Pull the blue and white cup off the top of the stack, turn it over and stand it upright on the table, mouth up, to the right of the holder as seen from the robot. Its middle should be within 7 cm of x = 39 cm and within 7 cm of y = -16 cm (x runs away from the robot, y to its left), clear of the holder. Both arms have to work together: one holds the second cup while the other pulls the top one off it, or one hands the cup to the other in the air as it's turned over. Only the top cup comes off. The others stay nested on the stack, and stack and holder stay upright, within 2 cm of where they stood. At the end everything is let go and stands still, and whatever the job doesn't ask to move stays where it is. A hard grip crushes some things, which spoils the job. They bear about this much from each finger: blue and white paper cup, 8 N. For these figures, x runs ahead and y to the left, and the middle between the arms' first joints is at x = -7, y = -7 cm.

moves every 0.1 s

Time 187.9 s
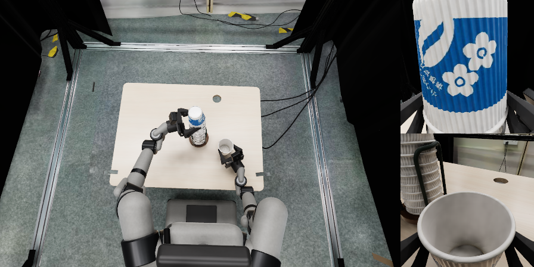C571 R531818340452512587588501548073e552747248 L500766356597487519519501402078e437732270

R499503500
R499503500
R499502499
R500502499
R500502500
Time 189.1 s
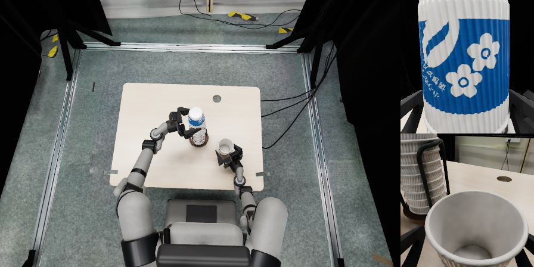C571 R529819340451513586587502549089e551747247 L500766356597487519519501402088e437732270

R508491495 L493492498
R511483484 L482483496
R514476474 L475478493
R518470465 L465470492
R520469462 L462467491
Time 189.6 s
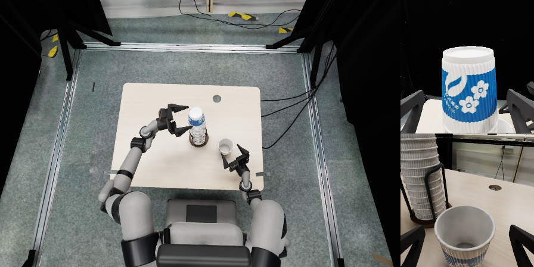C571 R537806332453512587588501547089e566745227 L489753354597486519519502402089e424728265

R513470467 L469470491
R508473474 L475475493
R502485485 L487487495
R499495493 L494496498
R499501497
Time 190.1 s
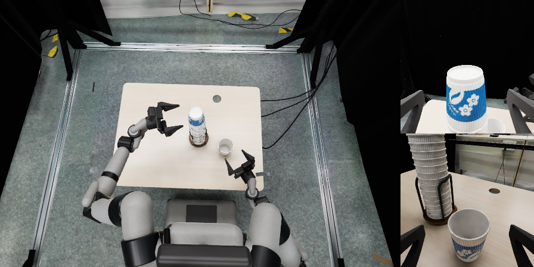C571 R539797324451513586587501549089e577739217 L481745352597487518519502402089e415722261

hold
R498499499
hold
hold
hold
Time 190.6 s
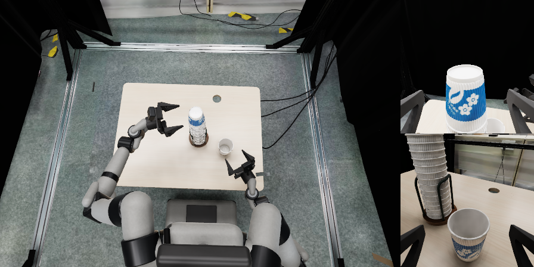C571 R540797324452513587588501548089e577739216 L481745352597487519519501402089e415722261

hold
hold
hold
hold
hold
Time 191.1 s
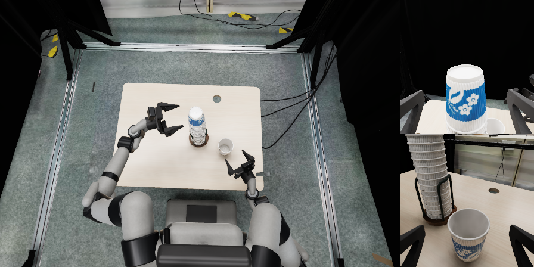C571 R540797324452513587588501548089e577739216 L481745352597487519519501402089e415722261

hold
hold
hold
hold
hold
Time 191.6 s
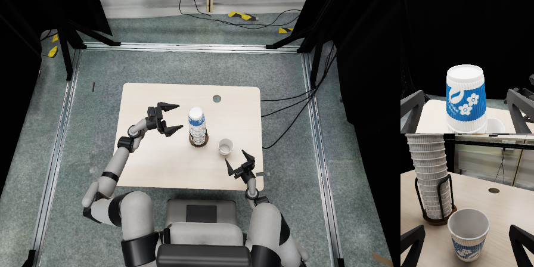C571 R540797324452513587588501548089e577739216 L481745352597487519519501402089e415722261

hold
hold
hold
hold
hold
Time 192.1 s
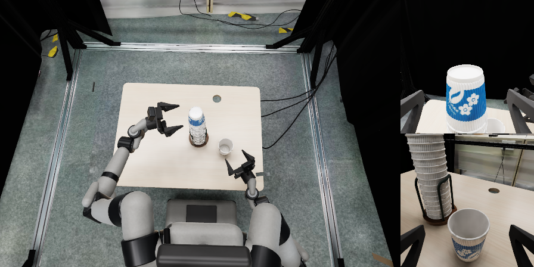C571 R540797324452513587588501548089e577739216 L481745352597487519519501402089e415722261

done
